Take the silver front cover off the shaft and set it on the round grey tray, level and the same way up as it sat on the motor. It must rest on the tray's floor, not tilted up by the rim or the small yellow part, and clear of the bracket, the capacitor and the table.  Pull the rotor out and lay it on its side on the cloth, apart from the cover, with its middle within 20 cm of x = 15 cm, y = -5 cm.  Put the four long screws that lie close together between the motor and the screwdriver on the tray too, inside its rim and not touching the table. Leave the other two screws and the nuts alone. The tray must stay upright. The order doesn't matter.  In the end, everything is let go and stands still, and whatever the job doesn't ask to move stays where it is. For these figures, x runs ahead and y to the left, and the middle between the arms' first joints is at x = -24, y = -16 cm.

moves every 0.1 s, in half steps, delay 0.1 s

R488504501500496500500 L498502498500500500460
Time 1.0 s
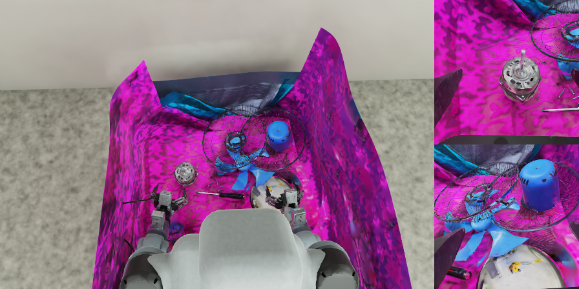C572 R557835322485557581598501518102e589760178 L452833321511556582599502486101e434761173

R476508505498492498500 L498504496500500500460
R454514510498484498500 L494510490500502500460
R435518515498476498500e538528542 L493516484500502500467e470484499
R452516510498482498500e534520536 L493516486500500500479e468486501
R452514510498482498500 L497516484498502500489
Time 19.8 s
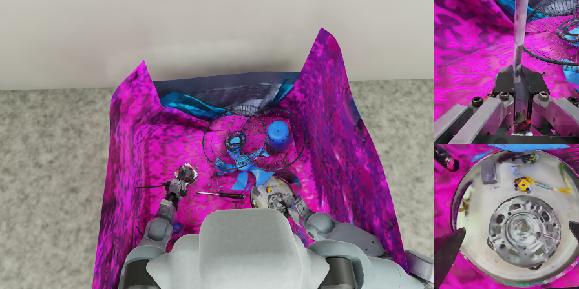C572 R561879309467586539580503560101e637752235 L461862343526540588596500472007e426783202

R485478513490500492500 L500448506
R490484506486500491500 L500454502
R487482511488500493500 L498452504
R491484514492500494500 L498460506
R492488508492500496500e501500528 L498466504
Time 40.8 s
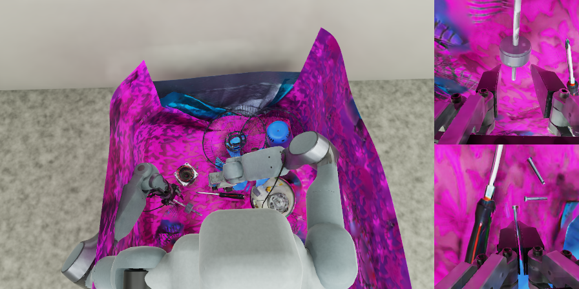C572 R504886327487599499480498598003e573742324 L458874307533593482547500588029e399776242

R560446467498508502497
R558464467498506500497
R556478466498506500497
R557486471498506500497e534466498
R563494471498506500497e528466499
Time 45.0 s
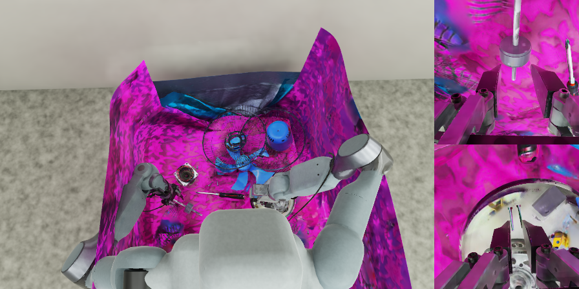C572 R543882310487599498508503600013e603732317 L458874307533593482547500588029e399776242

R451464528496534502500
R449476526496536500500e479498513
R447484524496538500500e467500519
R447490530496536500500
R448496536496536500500
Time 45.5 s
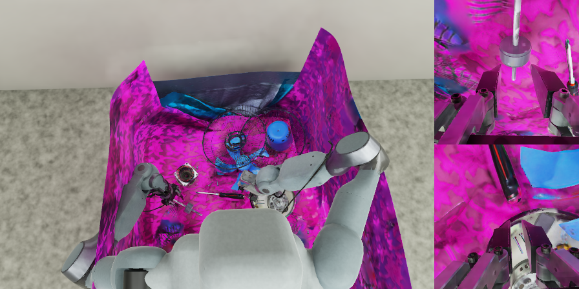C572 R530875316486599498541507591013e600732318 L458874307533593482547500588029e399776242

R447500532496536500500
R445500530496538500500e457512516
R447502530496538500500e451508520
R450504536498534500500
R452512534496536500500
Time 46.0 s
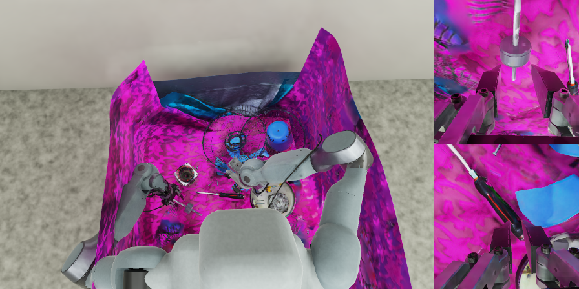C572 R516875323485599498569511571013e592737321 L458874307533593482547500588029e399776242

R449518528496538500500
R451522530496538500500
R453526528496538500500
R473516519498522500500
R479516515498518500500
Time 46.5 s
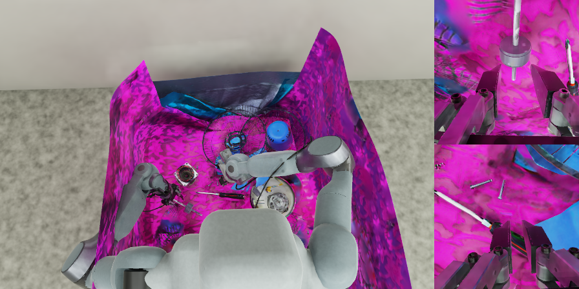C572 R504880329485599499588514546013e584746320 L458874307533593482547500588029e399776241

R477520515496524500500
R473520513496524500500
R488512509498514498500
R494512510500512498500
R492514506498512500500
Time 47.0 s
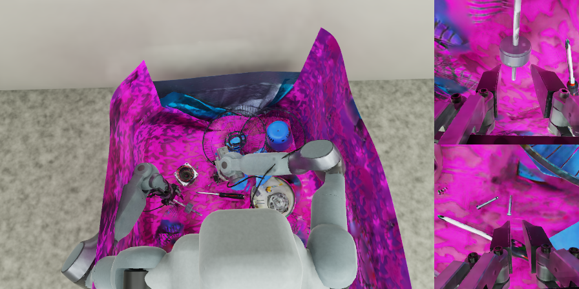C572 R499884332485599499594514530013e579752318 L458874307533593482547500588029e399776241

R492516504498512500500e499526484
R494514506498512500500e501528484
R494514502498510500500
R496512504498510500500
R494510502498510500500
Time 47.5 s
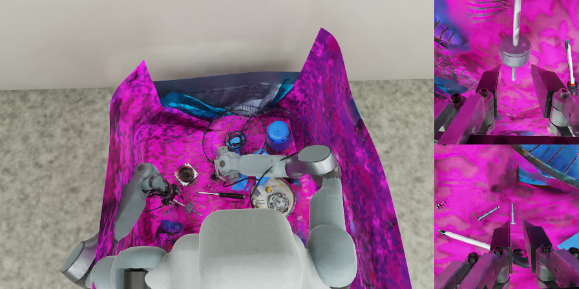C572 R497888333485599499597514521013e578757315 L458874307533593482547500588029e399776241

R498506502500506500500
Re502510492
hold
hold
hold
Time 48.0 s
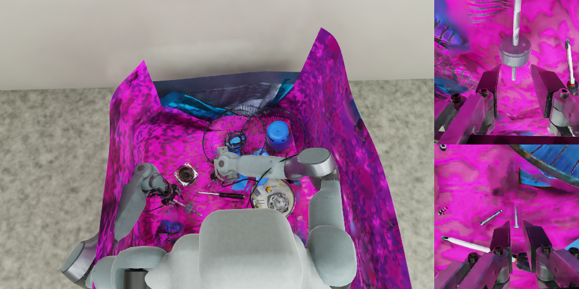C572 R496889333485599500597515517013e577759314 L458874307533593482547500588029e399776241

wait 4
R500512498
R498520498
R498522498
R500520498
R500518500e497520486
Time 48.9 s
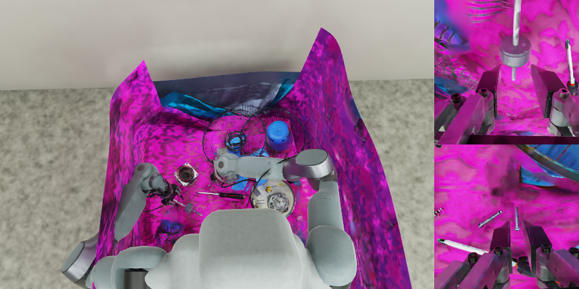C572 R496892333485599500597515517013e576760313 L458874307533593482547500588029e399776241

R500516498498502500500e497522484
R498516498
R498514502
R498508500
hold
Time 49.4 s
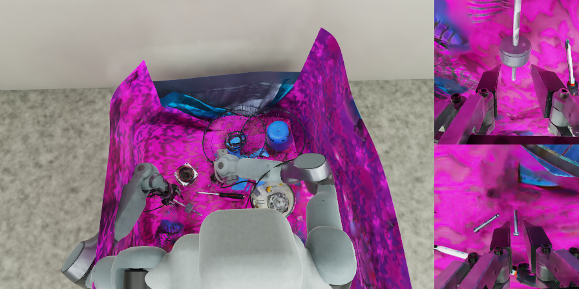C572 R496895332485599499598515516013e575764311 L458874307533593482547500588029e399776241

hold
hold
R500502502502500500486
R500500502502500500486
R500500498500500500493
hold
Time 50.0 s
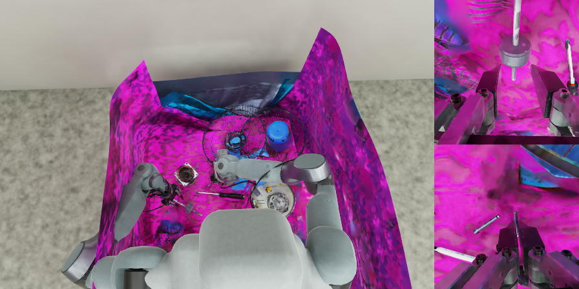C572 R496895332485599500597515516004e575763311 L458874307533593482547500588029e399776241

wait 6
R502488500
R504474500
R508454502502494500496
R512440501502488500496
R520440491504478500496e550470506
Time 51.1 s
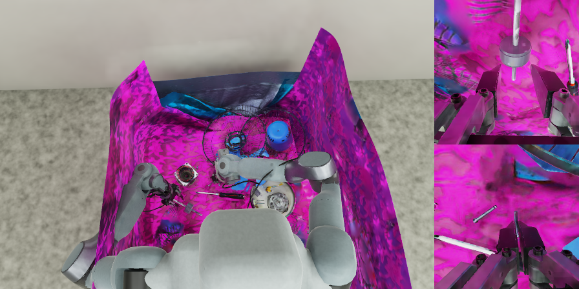C572 R498890332486599499597514519004e579761312 L458874307533593482547500588029e399776241

R527446481504470502496e552468506
R529454473504466502496
R531458479506462502496
R535468474506460500496
R541474474506462500496
